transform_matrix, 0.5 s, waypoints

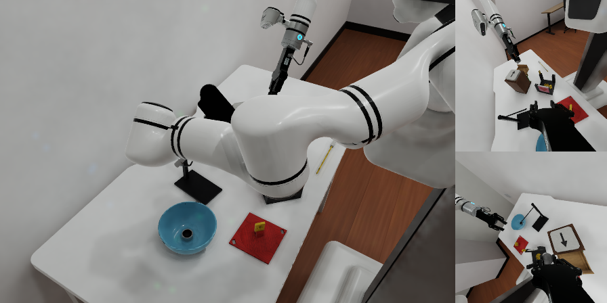R 367 -98 255, 1 59 -81, 53 -69 -50, 29. L 346 181 244, 1 -69 -72, -89 33 -32, 43. Camera 53 686 799, 37 -63 -68, -85 -52 1
right matrix: 0.848 0.530 0.010 0.367 0.424 -0.688 0.589 -0.098 0.319 -0.496 -0.808 0.255; gripper: 0.029
left matrix: -0.458 -0.889 0.007 0.346 -0.643 0.326 -0.693 0.181 0.614 -0.322 -0.721 0.244; gripper: 0.043

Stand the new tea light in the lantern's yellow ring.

right matrix: 0.978 0.210 0.002 0.340 0.059 -0.284 0.957 -0.051 0.202 -0.936 -0.290 0.306; gripper: 0.018
left matrix: -0.189 -0.979 0.072 0.321 -0.157 -0.043 -0.987 0.094 0.969 -0.198 -0.145 0.306; gripper: 0.044
